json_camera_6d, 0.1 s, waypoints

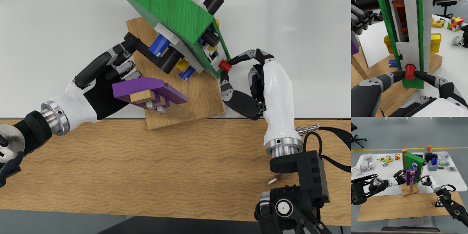R 84 -83 730, -75 -43 50, 54 -84 7, 14, tips -4 119 202, -4 154 207, -13 120 143, -34 125 144, -52 130 146. L -61 -117 673, 66 -69 -29, 24 -18 96, 17, tips 11 117 205, 12 154 209, 20 119 144, 41 125 145, 59 131 146. Camera 859, -21 -8 -97
{"right": {"position": [0.084, -0.083, 0.730], "rotation": [-0.393, -0.325, -0.860, 0.538, -0.840, 0.072], "gripper": 0.014, "thumb": [-0.004, 0.119, 0.202], "index": [-0.004, 0.154, 0.207], "middle": [-0.013, 0.120, 0.143], "ring": [-0.034, 0.125, 0.144], "little": [-0.052, 0.130, 0.146]}, "left": {"position": [-0.061, -0.117, 0.673], "rotation": [0.712, 0.701, -0.045, 0.236, -0.179, 0.955], "gripper": 0.017, "thumb": [0.011, 0.117, 0.205], "index": [0.012, 0.154, 0.209], "middle": [0.020, 0.119, 0.144], "ring": [0.041, 0.125, 0.145], "little": [0.059, 0.131, 0.146]}}

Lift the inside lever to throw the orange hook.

{"right": {"position": [0.084, -0.084, 0.730], "rotation": [-0.395, -0.322, -0.860, 0.535, -0.842, 0.070], "gripper": 0.029, "thumb": [-0.004, 0.118, 0.203], "index": [-0.004, 0.154, 0.208], "middle": [-0.013, 0.120, 0.143], "ring": [-0.034, 0.125, 0.144], "little": [-0.052, 0.130, 0.146]}, "left": {"position": [-0.061, -0.117, 0.673], "rotation": [0.712, 0.701, -0.047, 0.241, -0.181, 0.953], "gripper": 0.000, "thumb": [0.011, 0.116, 0.205], "index": [0.012, 0.156, 0.209], "middle": [0.020, 0.119, 0.144], "ring": [0.041, 0.125, 0.145], "little": [0.059, 0.131, 0.146]}}
